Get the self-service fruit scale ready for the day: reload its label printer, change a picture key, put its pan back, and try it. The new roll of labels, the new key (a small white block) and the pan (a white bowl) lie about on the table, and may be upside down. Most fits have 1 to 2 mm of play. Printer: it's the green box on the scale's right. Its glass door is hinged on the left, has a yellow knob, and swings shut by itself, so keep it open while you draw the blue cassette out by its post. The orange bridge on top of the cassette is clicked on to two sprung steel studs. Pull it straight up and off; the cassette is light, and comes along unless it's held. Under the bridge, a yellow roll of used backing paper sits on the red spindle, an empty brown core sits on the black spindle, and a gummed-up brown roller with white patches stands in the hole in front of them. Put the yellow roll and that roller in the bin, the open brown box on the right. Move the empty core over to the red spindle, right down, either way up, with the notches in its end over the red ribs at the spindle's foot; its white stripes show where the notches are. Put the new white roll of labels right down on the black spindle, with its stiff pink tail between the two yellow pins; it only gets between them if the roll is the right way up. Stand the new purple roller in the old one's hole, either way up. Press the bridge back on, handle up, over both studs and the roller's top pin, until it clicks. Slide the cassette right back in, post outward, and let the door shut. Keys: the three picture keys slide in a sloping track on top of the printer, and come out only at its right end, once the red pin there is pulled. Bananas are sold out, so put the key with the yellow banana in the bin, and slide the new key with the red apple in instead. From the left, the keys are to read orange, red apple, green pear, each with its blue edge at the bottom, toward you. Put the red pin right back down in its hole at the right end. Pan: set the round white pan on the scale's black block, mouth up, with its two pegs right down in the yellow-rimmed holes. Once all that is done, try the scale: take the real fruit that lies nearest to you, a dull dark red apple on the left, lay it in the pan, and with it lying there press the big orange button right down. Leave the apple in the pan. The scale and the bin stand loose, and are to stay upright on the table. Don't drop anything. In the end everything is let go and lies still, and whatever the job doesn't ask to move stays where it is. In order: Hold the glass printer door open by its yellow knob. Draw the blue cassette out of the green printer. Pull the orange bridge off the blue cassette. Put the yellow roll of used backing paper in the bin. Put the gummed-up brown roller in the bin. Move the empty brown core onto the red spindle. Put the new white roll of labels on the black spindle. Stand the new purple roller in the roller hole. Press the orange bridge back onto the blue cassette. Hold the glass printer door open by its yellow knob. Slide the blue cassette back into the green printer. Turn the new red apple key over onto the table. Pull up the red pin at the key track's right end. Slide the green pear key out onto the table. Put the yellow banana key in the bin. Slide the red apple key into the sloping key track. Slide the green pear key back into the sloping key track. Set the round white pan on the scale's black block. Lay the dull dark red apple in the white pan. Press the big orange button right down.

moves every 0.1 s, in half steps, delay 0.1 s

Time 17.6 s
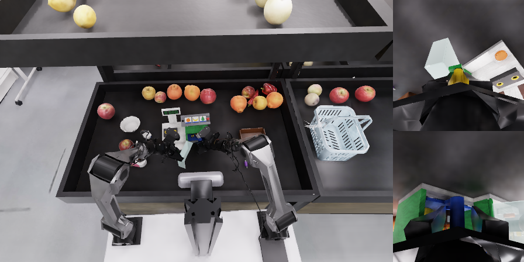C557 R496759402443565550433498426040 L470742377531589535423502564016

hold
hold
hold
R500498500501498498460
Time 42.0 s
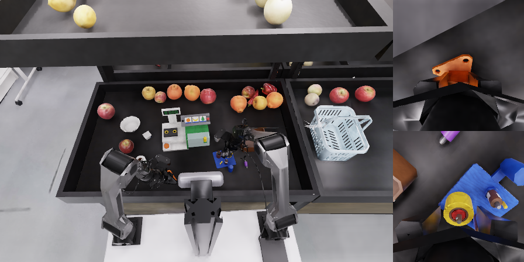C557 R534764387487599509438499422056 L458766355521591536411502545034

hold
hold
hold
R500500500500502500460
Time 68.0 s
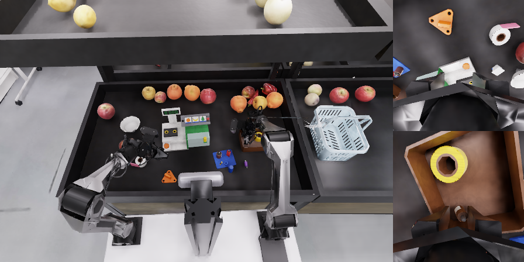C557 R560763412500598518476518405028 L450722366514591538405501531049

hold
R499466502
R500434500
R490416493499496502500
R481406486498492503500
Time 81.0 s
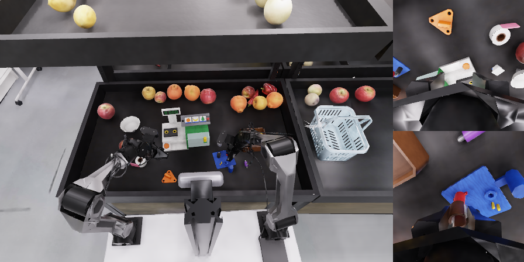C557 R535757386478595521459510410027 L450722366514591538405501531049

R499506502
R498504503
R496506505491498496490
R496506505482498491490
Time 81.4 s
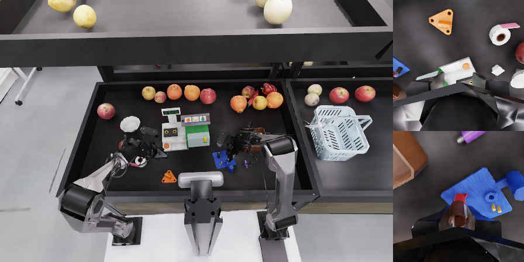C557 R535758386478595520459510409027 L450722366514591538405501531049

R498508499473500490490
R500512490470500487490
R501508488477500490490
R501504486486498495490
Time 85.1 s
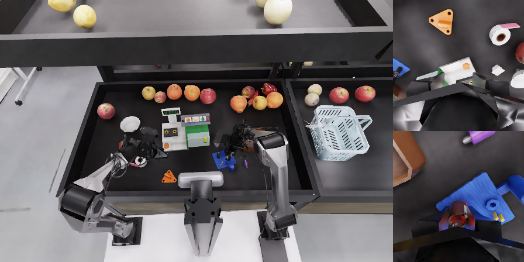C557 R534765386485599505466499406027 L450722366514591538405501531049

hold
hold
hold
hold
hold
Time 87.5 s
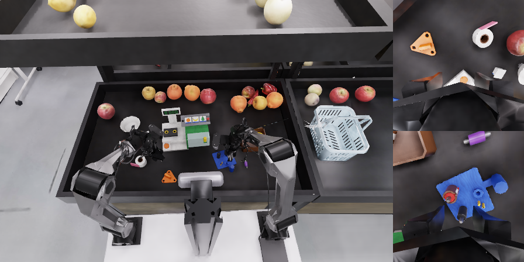C557 R532748380491598516488515402047 L443731369497598521424484562058

R484468481536462492500 L457532500477536538500
R483468480536462495500 L456530499478534539505
R480468480536462495500 L457530498478536539505
R477468480537460498507 L457528498476536539500
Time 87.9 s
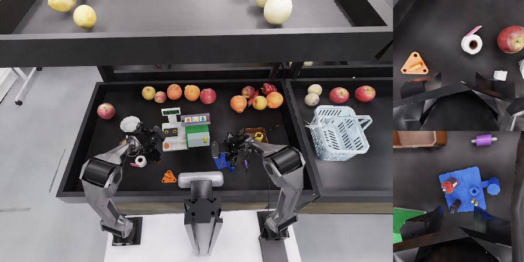C557 R531744375491595529507530405047 L439736371485598514438479576061

R474466481537458500507 L455526496476536539500
R473464480536458505506 L452524497476534542500
R471464478535458506500 L451522496476534542500
R470464477537456508500 L450522497476534542507
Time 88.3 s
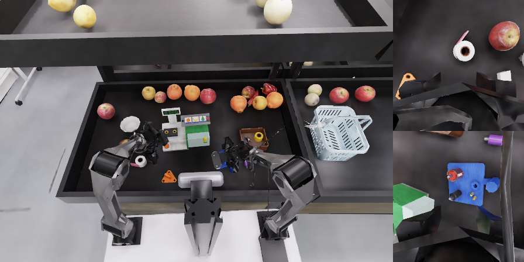C557 R529738369483589543529546416056 L434742373470595509462479590062

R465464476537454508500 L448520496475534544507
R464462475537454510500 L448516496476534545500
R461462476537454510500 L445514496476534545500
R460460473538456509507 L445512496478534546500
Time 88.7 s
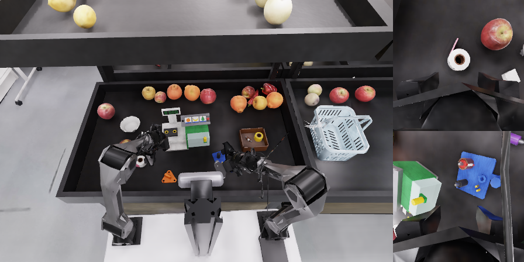C557 R526733364470580552544560434056 L430748374456590508484483597068

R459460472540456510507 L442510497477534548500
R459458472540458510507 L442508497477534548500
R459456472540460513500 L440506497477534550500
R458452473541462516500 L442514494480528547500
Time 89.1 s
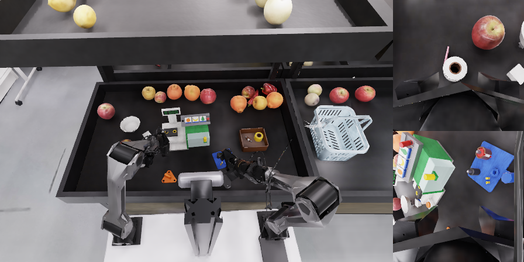C557 R523728358456570557556571457065 L426753376444582511507491599068

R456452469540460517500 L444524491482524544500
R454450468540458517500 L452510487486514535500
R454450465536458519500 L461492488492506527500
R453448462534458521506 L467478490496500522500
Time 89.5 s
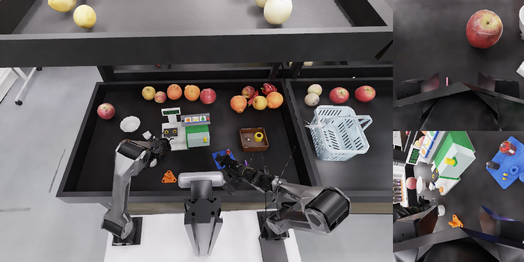C557 R519722352442557558559579482065 L423760377438577513519499598068

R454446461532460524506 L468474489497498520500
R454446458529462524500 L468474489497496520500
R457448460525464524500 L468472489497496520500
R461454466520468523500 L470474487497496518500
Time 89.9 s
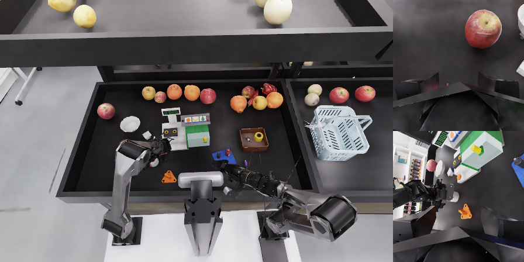C557 R516716346428544554555583506071 L422759377436576514520499598068

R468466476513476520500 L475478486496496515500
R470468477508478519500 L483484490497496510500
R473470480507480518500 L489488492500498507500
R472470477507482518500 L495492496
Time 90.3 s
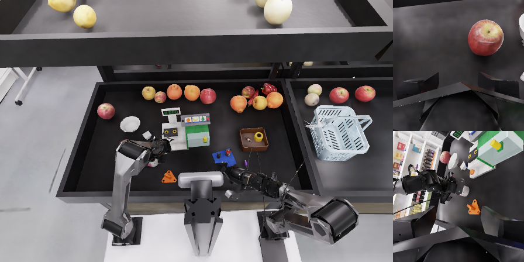C557 R513713344422538549552583518071 L419757375431572512519502598068

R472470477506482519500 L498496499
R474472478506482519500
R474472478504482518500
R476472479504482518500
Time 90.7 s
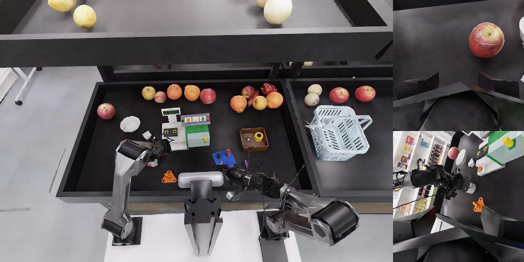C557 R512711341418534546548584525071 L419757375431571512519502598068

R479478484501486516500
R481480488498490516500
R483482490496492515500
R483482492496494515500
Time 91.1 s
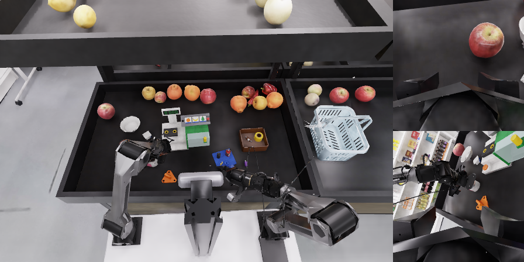C557 R511710340416533543547584528071 L419757375431571512519502598068

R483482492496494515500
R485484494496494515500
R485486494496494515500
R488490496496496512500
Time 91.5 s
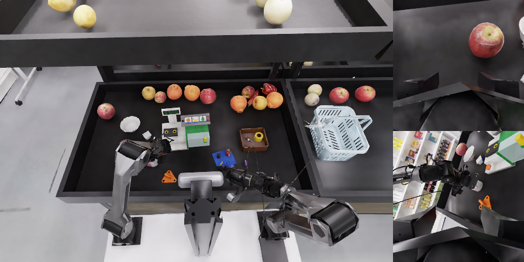C557 R510709339414530542544585529071 L419757375431571512519502598068

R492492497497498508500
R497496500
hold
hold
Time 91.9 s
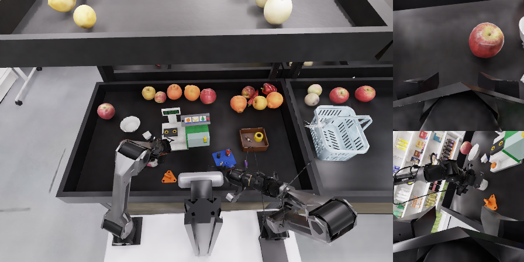C557 R509708339413528540541587528071 L419757375431571512519502598068

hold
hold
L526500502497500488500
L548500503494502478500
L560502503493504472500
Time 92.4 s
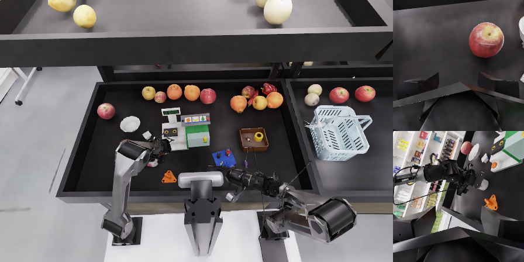C557 R509708339413527541541587528071 L421756375433573511519502598068

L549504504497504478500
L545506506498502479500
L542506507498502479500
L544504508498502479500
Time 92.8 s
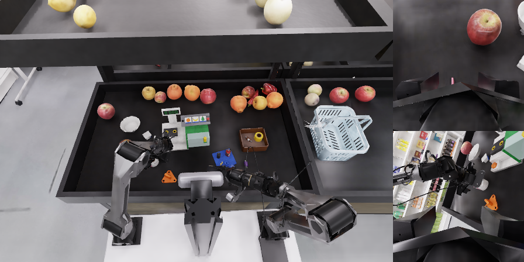C557 R509708339413527541541587528071 L427756375440579509520504598068

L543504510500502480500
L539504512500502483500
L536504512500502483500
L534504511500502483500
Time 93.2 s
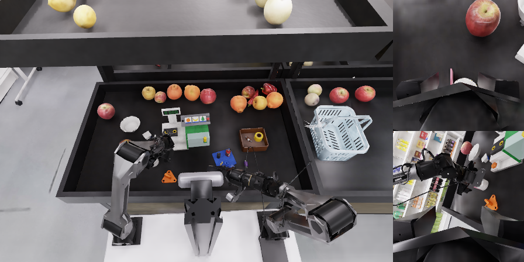C557 R509708339413527541541587528071 L430756375445583508521504598068

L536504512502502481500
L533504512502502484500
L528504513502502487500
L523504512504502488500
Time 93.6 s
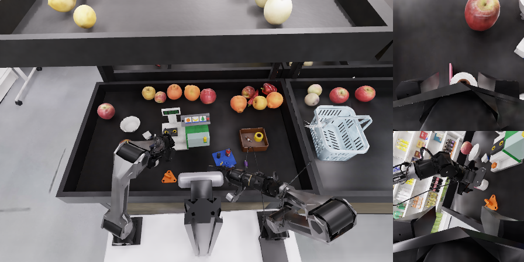C557 R509708339413527541541587528071 L433756374448585507521505598068

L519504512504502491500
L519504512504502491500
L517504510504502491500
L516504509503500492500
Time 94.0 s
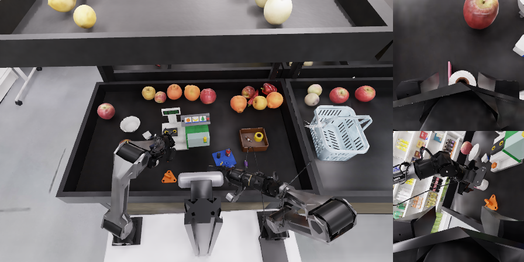C557 R509708339413527541541587528071 L434757375450586508522504597068

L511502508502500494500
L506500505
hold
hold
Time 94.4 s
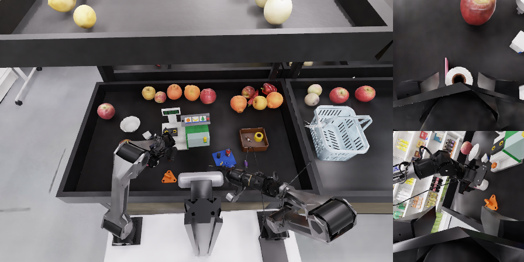C557 R509708339413527541541587528071 L435757376452587509522502597068

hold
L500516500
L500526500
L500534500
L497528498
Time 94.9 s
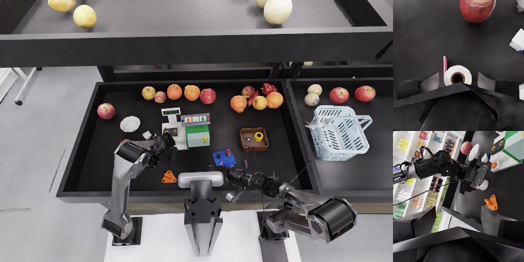C557 R509708339413527541541587528071 L436759376453588509522502598068

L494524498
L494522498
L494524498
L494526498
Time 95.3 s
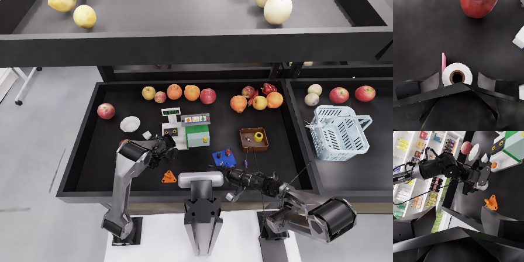C557 R509708339413527541541587528071 L436762376453588509522501598068

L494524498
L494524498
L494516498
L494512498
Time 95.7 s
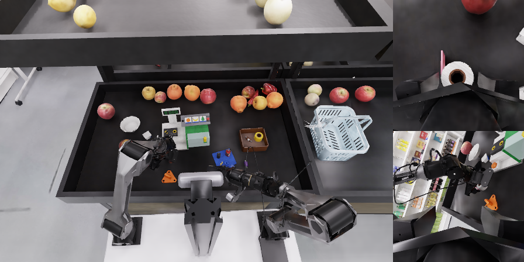C557 R509708339413527541541587528071 L436765376453588509522501598068

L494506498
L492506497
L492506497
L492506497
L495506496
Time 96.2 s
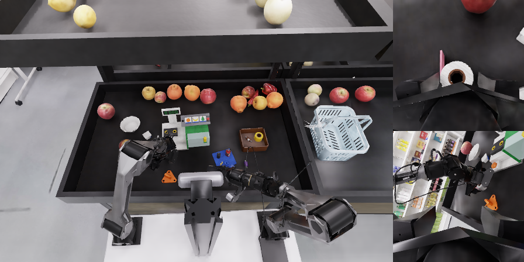C557 R509708339413527541541587528071 L436765376453588510522501598068

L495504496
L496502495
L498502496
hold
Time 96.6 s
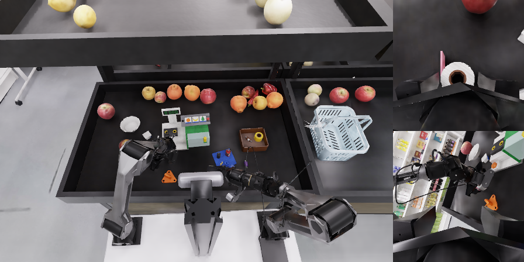C557 R509708339413527541541587528071 L435766376452587509522502598068

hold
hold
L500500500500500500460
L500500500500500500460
